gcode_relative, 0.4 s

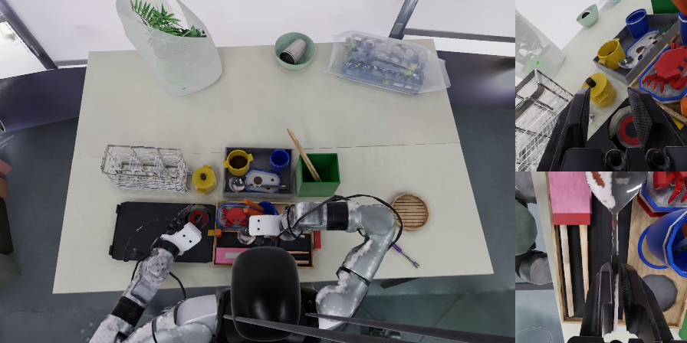R 195 -36 93, 2 24 -97, 100 -3 1, 6. L 250 165 135, 84 -45 -31, -55 -66 -52, 34. Camera -26 20 1103, 37 -1 -93, -3 -100 0

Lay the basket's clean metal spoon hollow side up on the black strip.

T1 G91 G1 X-0.4 Y-0.3 Z-0.7 A0.0 B0.0 C0.0 S0.0
T2 G91 G1 X-26.3 Y-16.9 Z-11.9 A-8.9 B13.0 C-3.0 S34.0
